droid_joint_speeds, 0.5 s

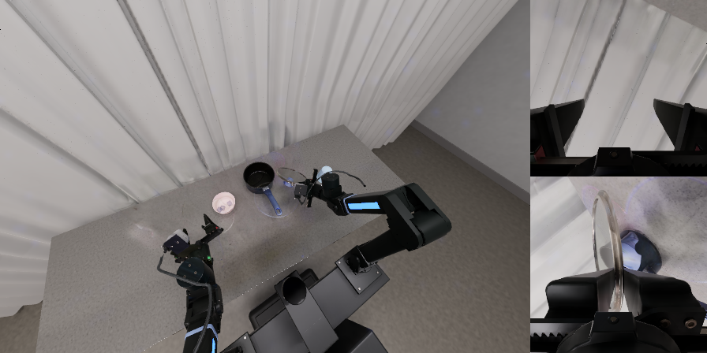R joints -11 94 26 32 -15 -66, 377 -276 168, 81 11 -58, -55 50 -67, 6. L joints -12 71 27 33 -4 -24, 383 178 316, 96 -14 -23, 4 92 -39, 85. Camera 127 69 884, 44 -27 -85, -52 -85 0

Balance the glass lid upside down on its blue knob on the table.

[-0.70, 0.92, -0.16, 1.04, -0.73, -1.38, 1.00, 0.20, -0.43, -0.10, -0.43, 0.00, 0.56, 0.00]
